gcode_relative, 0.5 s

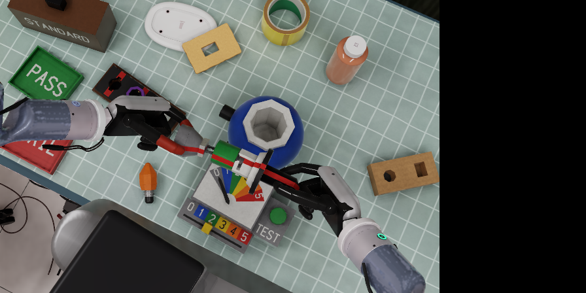R 391 -54 294, -5 100 2, 70 4 -71, 25, tips -13 72 145, -28 112 142, -27 76 81, -46 83 80, -63 89 75. L 377 104 286, 10 -99 8, 65 0 -76, 45, tips 13 61 145, 28 122 143, 26 80 79, 43 81 74, 61 89 69. Camera 230 -36 1109, 19 10 -98, 47 -88 0

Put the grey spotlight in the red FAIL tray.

T1 G91 G1 X0.0 Y0.0 Z0.0 A0.0 B0.0 C0.0 S0.0
T2 G91 G1 X-0.4 Y7.7 Z-0.2 A0.0 B0.0 C0.0 S0.0
